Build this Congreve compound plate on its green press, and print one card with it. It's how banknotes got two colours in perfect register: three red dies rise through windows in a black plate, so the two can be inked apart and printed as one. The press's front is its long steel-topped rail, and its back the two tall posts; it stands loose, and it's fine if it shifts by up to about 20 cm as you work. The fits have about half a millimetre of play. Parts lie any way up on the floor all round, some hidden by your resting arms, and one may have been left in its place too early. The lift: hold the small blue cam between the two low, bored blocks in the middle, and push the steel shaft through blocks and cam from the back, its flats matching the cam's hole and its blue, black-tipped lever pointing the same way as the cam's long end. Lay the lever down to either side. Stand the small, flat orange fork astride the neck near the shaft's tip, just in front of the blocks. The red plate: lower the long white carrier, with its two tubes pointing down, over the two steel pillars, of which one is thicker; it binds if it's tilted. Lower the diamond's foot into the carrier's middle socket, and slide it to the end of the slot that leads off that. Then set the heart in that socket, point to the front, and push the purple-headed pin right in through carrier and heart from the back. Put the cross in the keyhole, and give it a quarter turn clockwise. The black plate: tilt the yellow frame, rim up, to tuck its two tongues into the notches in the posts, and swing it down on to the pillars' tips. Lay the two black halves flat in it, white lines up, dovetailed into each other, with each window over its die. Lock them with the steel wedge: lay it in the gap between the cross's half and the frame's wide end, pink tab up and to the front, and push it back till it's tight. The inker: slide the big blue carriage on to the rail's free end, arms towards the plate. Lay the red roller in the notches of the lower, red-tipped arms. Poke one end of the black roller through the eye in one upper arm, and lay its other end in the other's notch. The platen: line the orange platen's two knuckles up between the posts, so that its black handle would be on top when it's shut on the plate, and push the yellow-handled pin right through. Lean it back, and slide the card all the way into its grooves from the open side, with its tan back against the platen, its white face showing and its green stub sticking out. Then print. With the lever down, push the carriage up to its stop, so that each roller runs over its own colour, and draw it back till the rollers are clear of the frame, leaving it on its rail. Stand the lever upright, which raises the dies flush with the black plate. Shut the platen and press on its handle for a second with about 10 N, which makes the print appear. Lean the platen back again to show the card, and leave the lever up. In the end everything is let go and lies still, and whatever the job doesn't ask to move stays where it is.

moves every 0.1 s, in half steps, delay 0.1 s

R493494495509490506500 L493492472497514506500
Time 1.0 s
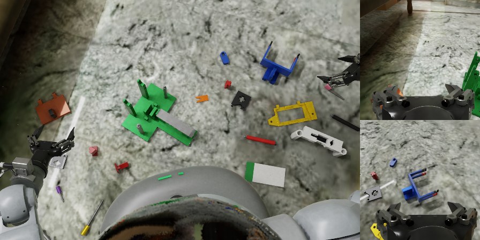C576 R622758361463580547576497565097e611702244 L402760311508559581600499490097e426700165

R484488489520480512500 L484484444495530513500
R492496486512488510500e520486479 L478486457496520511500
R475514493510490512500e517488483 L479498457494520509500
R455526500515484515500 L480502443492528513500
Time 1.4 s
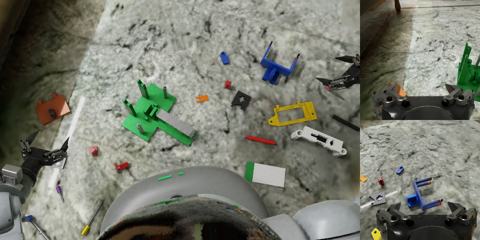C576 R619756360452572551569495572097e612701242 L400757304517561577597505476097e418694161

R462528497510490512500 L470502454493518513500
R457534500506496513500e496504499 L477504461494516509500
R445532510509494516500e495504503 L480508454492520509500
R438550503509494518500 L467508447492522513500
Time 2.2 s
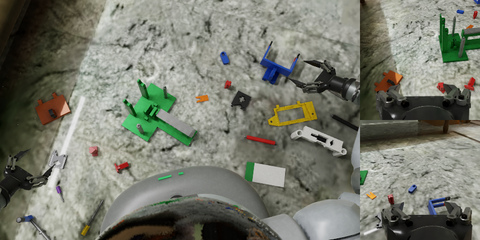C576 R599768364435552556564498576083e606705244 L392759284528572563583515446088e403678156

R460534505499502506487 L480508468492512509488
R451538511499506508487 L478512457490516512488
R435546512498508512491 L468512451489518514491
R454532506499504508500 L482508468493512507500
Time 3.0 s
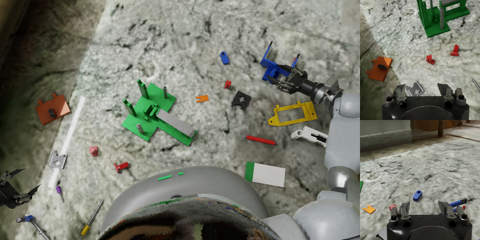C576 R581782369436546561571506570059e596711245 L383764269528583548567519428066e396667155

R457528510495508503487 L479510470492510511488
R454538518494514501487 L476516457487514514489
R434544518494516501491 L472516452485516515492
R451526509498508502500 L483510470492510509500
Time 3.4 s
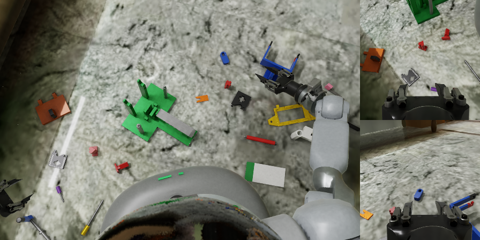C576 R573789372441548565577509563047e589714245 L379766261524589539558518421055e394663156

R455524512496510499500 L483512470492510509488
R456536520495516495500 L473518458487512514488
R431542522494518497500 L470520454485514515491
R451526511496510499500 L483510472490508508500
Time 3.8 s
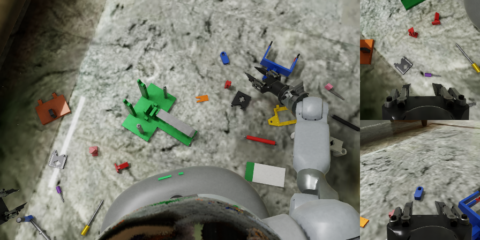C576 R565797375449552569583509554046e582717244 L374770254520593530550517415044e392659156

R456524516494512497500e476506500 L481514470488510510500
R461536525494520491500e467506504 L474524456485512517500
R441538523494516491500 L474524454485512517500
R445538522494516489500 L479528457483512515500
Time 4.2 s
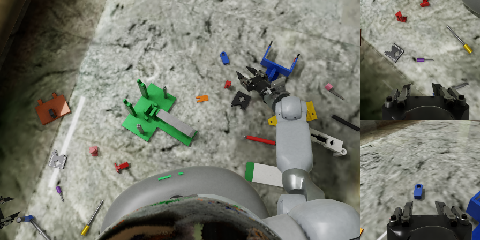C576 R558804379461557572590507544046e574719244 L369773246512597520542513410043e389656157

R460534527496518489500 L476528463483510517500
R461530521496516491500e472502517 L480526466485508515500
R473522511497510495500e496498511 L490518478490506508500
R486510501 L492518486493506507500
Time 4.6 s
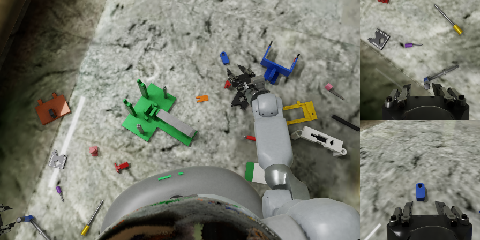C576 R551810384474561575595501532046e566720247 L365778239503600509535507407043e386654160

L490520488492504511500
L492518490492504509500
Re522496502 L495514495495504507500
Re528496503 L493512495495502507500
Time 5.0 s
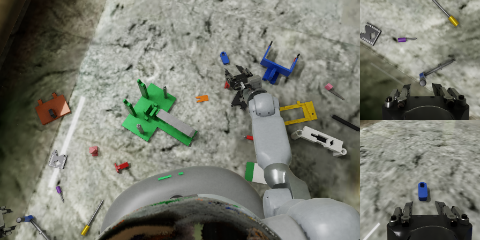C576 R550810384475562575595501531046e567719248 L364782237497600503532504405043e384653163

L495512493495502505500
L494512497495502505500
L493512495495502505500
L494508497
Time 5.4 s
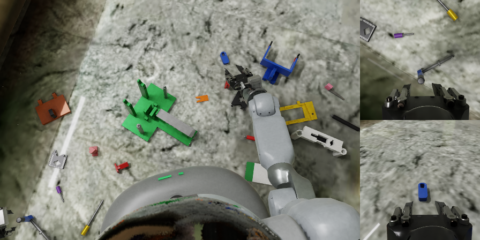C576 R550810384475562575595500532046e571719248 L363784235493600499530501405043e382653165

Re518496503 L496504499
Re518496503 L496500501
L496500501
L496500501
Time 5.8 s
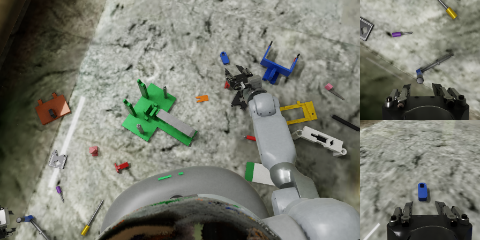C576 R550810384475562575595500532046e572719249 L363785235493600499530501405043e382653166

hold
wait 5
R493514515
R488528532500498498500
R485528536 L500518502500502502500
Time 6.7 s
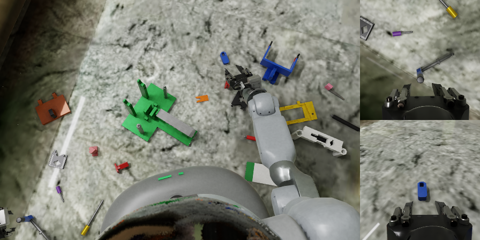C576 R550812386475562575595500532046e572718251 L362785235493600499530501405043e381654166

R487528526 L497536504500506502500
R488528518 L498546498
R488524520e494484552 L497544495498504500500
R491516515498500500487e501488537 L499540496
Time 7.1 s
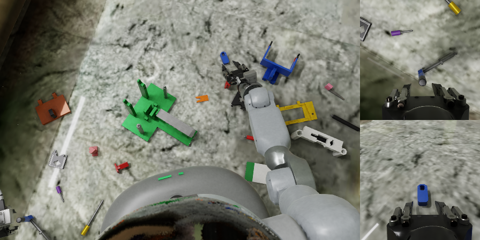C576 R548817392475562575595500532046e569716261 L362792236491600499527501404043e381656169

R497510506498498498487 L499536496
R500504502500498500490 L501534496
R499500504 L499534496
R499500506 L501524496500498500488
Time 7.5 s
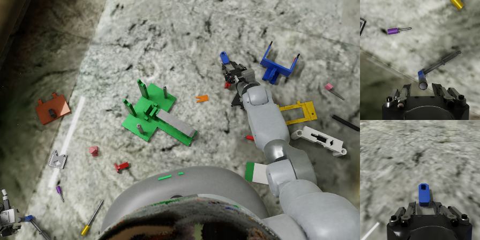C576 R547819393474562574594500533033e569714266 L361799236491600499526501403043e381661171

R497500506 L501516496500498500488
R495500505 L502510498500500500491
R493500505 L502510498
R493498505500500500493 L505506497498500500492
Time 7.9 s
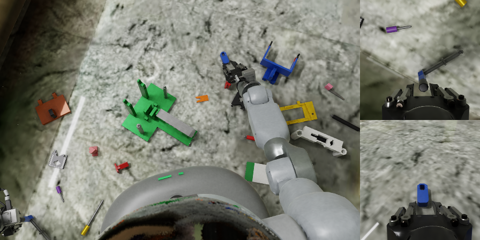C576 R548819393475562574594500533033e569714267 L360801236491600499526501403031e382664172

R493498503500500500493 L505504497498500500492
R493498503500500500469e509496504 L503502496500498500471
R493498503500500500472e509496504 L503502496500498498475
R498498502500496498477 L502502498500500498482
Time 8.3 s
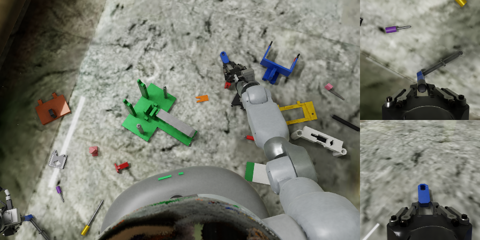C576 R547819394475562574595500532024e569714268 L361802236491600498526501403019e382664172

R500498502500498500477 L504502499500500500482
R500498502500500500477 L504502499500500500482
R498486502 L504488499
R498472502 L502476498
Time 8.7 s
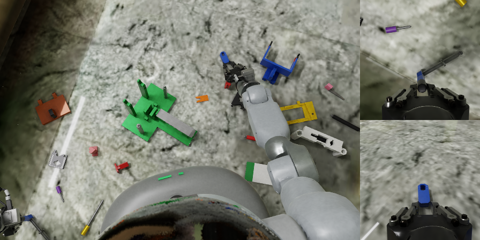C576 R547819393475563574595500533024e570713267 L361802235491600499526501403019e382663172

R499446506 L502454500
R500426510 L502438500
R499444514 L504458501
R497470514 L504486503
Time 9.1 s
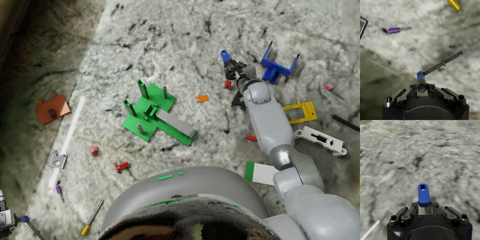C576 R547811393475563573595500533024e574715261 L361793235491600499526501403019e380657170

R499492506 L505500497
R499494504 L503500496
R499496504 L503500496
R499496504 L503500496
R500496502
R500496502
R499496504
R499496504
R499496504
R499496504
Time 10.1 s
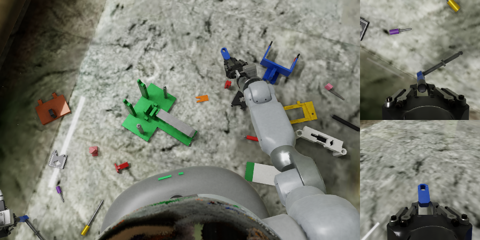C576 R547810393475563574594500533024e575715260 L361792235491600499526501403019e380656170

R499496504
R499486504503492493490 L485490524508498501490
R498476502507486485490 L470480549516496503490
R498472500507482483490 L461476566519496506490
R496484497504488491490 L475486538511498504490
R496484499504488489490 L488490544510498502490
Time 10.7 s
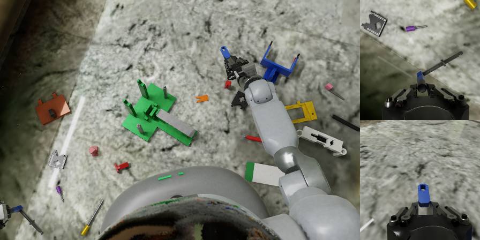C576 R547806394474562574591490540024e578715259 L356789244489599507528510404019e380656170

R491482496505484485490 L493490560512498502490
R491476496505482483490 L490486577514498503490
R494482497504488489490 L493490548508498501490
R493482495504488489490 L497492548508498501490
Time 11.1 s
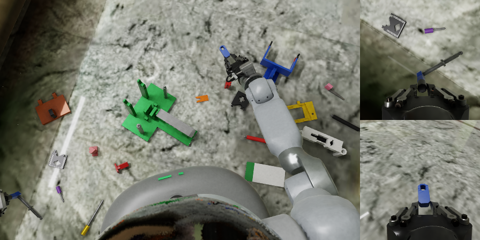C576 R546803393473563573585480548024e581714258 L354786255487598514529517406019e380659172

R489482492505484485490 L505494562510498502490
R487476493507482483490 L506490578512498500490
R491482496504488489490 L505496550506500499490
R489484492504488489490 L508498546506498501490
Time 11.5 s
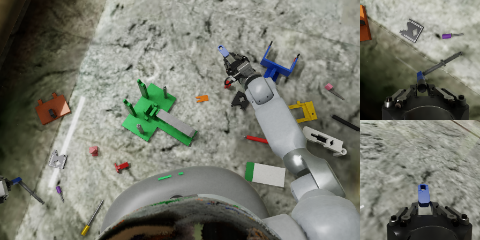C576 R545799392472563573578471555024e585713257 L355785267487597520530523408019e379663176

R488480490505484485490 L514500557506498501490
R484478489505482483490 L519496575508500500490
R489484494504488489490 L509496549
R485484491504488489490 L512498547504498499490
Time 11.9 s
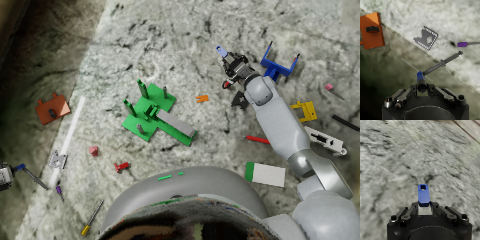C576 R543795391472563572569461561024e589712256 L358784278487596524531527409019e380668181

R484482487505484485490 L518500558504498499490
R480476486507480483490 L524496576508500500490
R487484492504488491490 L514498547
R488488490504488491490 L518502544504498499490
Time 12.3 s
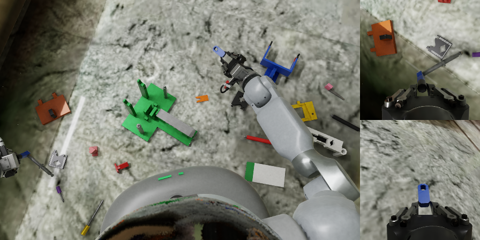C576 R540792389471563572559453566024e593711256 L361783289487595527532530410019e381675186

R482482486507484485490 L520502557
R479478484507482483490 L529500573506500499490
R484486489504488491490 L517498548
R484486487504488489490 L521502543502500498490
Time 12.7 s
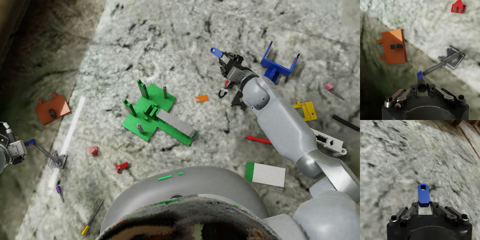C576 R537789387470563571548445569024e596709256 L365784300487595530533532411019e383681192

R481484484505484485490 L524502555502498498490
R473478483507480483490 L533500571505498497490
R484486489504488489490 L520500544
R482484488504488491490 L522502543502500498490
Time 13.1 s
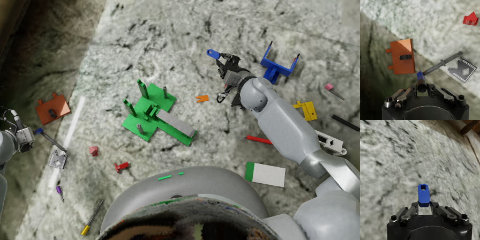C576 R534786385469564571535438571024e599707256 L371784310489594531534533412019e385687199

R478482486507484487490 L529504554502498498490
R475478483507482483490 L542502569
R482486486504488489490 L522500543
R480484488504488489490 L523502541502500498490
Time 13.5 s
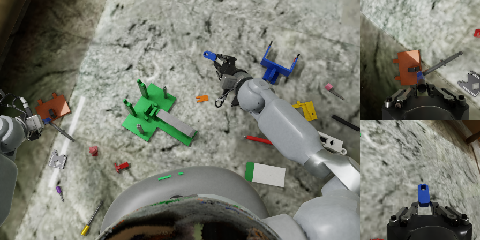C576 R531783382468564570522433571024e602705257 L377784320490594532535534413019e388692207

R479484484507484485490 L531506551503500496490
R469478480507480485490 L547504566
R481488484504488491490 L527502542502498498490
R482486488506488489490 L527502540
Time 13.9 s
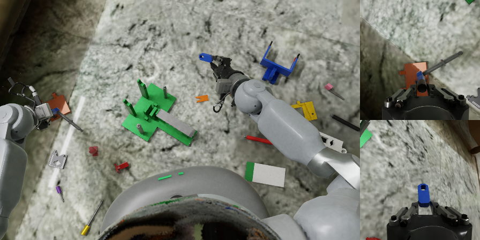C576 R527780379467564569509429570024e605703258 L383785329491594534536534413019e392696215

R477486483507484485490 L536504547501498496490
R470482478507482483490 L551504563501500494490
R478486486504488491490 L527504540
R479488484504488491490 L530504536500500498490
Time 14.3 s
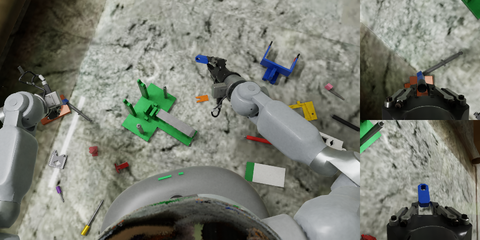C576 R523777376467564569495426567024e606701260 L391786338494594534538534414019e396699223

R477486483507484485490e502498500 L541506542501498496490
R468484478507480483490e502498500 L559506556501500494490
R475490483503488493490 L534504535
R477490483503488493490 L533504531499498496490
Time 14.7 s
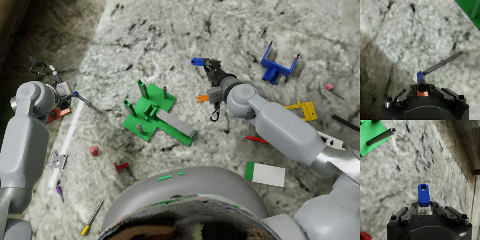C576 R519775373466565568482424562024e607701260 L399787346496594534540533414019e401701231

R475488481507484487490 L544508535499498494490
R468484476509482483490 L566508547500500492490e546516545
R479490484506488489490 L540506528e533512529
R479492482504488491490 L541504522499498496490
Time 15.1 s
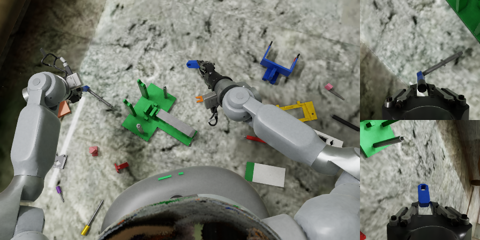C576 R515772370465564568469423557024e608699262 L409789352500594533542530414019e407703238

R477490481507484487490e498502500 L549506521497496493490
R468486476507482485490e496504499 L574508528496498489490
R475492483504490491490 L548506517497500493490
R472490485506488491490 L544506504497500493490
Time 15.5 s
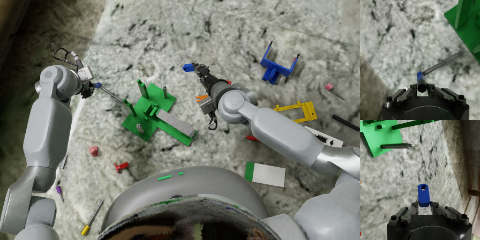C576 R511771367465565567457425550024e608699263 L419790356504595531545526414019e413705243

R471490480507484487490 L556510494496498491490
R466490473507480485490 L579512492494498489490e541518508
R479494482506488491490 L550508495495498493490e532514504
R474494477507484487490e496504501 L539506489497498493490
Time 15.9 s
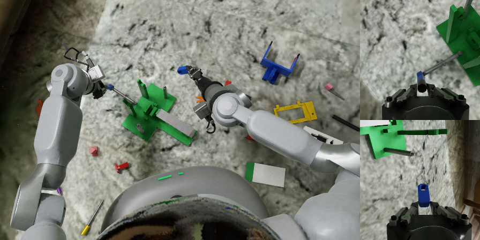C576 R506769364463565567446427541024e607698265 L430793355509596528547520414019e418706244

R465490471510476478490e492502509 L534506480495498493490
R450488462512472478490 L532506484497500493490
R448490464512472478490 L514498499
R450496462513472476490 L501496504
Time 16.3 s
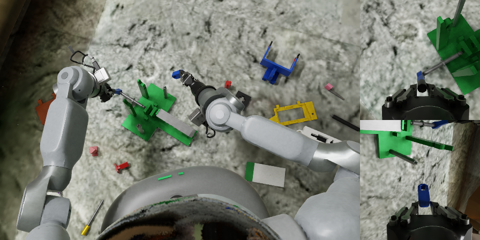C576 R500767359463565566430433526024e606698267 L436794352513596525549516414019e420708243

R450496462513470476490 L499496504
R452500461512470478490 L499498504
R454500465512472478490 L499498504e512504502
R456504463513472476490 L499498504e512504502
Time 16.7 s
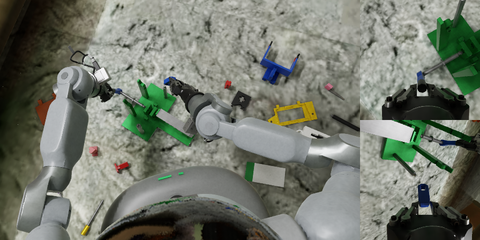C576 R491767353461565565416445505024e604697272 L436794352513596525549516414019e421708243

R456504465512472478490 L504500503
R472504476507484487490
R477506481506486489490
R477506481509482485490
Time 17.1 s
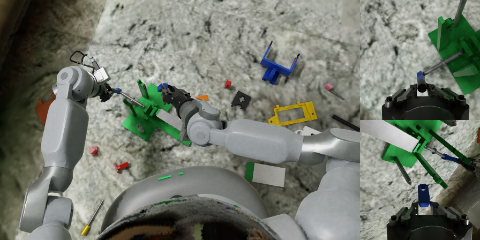C576 R485767348460566564410457488024e601697276 L436794352513596526549516415019e422709243

R477508481509482485490
R486506487506490491490
R490508490503492493490
R488508490505490493490
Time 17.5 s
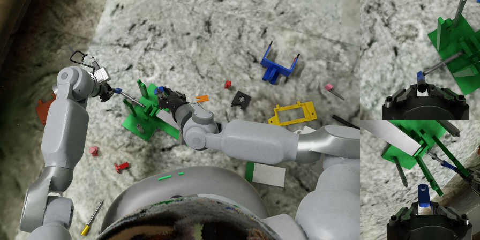C576 R482768345459566563409465477024e599697278 L436794352513596526549516414019e422709243

R487506492505490493490
R488508488504490491490
R487506492506490491490
R487504492505492493490
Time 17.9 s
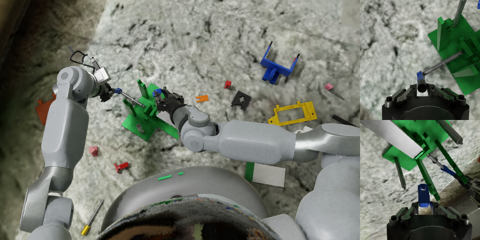C576 R479770344458566563409472470024e598697279 L436794352513596526549516414019e422709243

R493504493
R496502497
hold
hold
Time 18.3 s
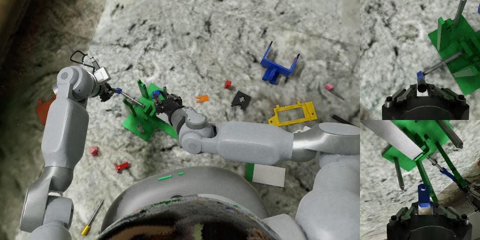C576 R478770343458565563409474467024e596697280 L436794352513596526549516414019e422709243

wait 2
R488508490506488491490
R477518481512476482490
R474526477514472478490
R476530477515472476490
R477534479515472476490
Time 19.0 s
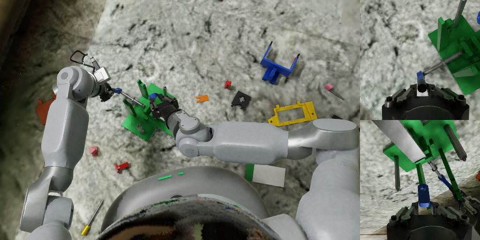C576 R475774340457565562413489451024e594697283 L436794352513596526549516414019e422709243

R477534481514472478490
R483540483514474478490
R485542485517474477490
R488544486514474478490
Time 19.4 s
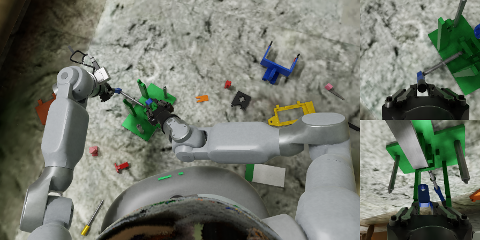C576 R471780337456565561424509435024e589696287 L436794352513596526549516414019e422709243

R492540488512476482490
R497534493511482486490
R499528496508488489490
R499524496506490491490
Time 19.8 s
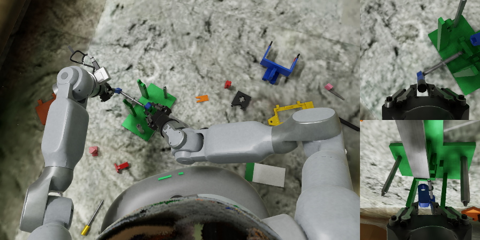C576 R469787335454565560436523426024e585696289 L436794352513596526549516414019e422709243

R498518498505492493490
R498516498503492493490
R498516498503492493490
R498514500505492495490
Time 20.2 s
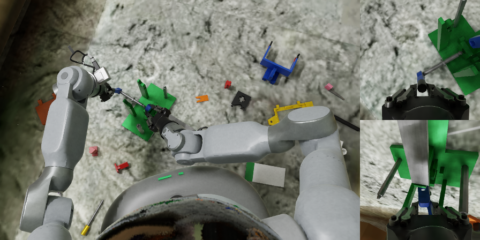C576 R469791335454566560442529424024e583696290 L436794352513596526549516414019e422709243

R500514498503492494490
R500510498
hold
hold
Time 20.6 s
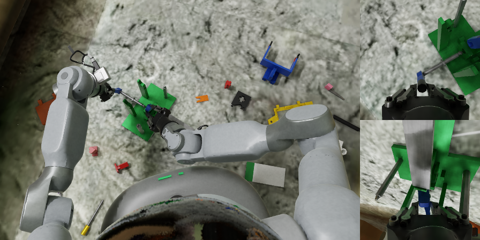C576 R469793335454566559446532422024e582696291 L436794352513596526549516414019e422709243

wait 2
R498500498503502505490
R499500496505502507490
R501508492
R503508496
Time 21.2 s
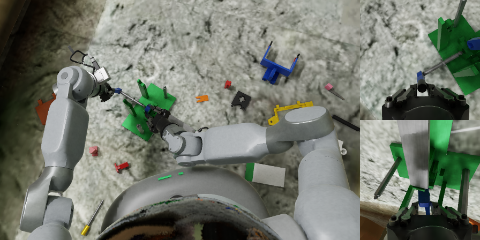C576 R468793334452564561445532423024e582696290 L436794352513596526549516414019e422709243

R502506500
R502506498
R503506496498500500490
R503506496496500497490
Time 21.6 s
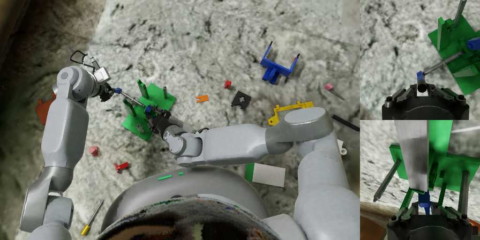C576 R469794334452563561445532423024e582697290 L436794352513596526549516414019e422709243

R500504500495500493490
R498506502494500489490
R497510504492500488490
R497514504490500486490
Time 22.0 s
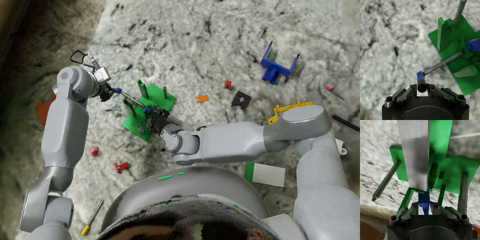C576 R468794335455567559447533422024e580696291 L436794352513596526549516414019e422709243

R500514500492500490490
R505512497495502495490
R509514494
R509514494
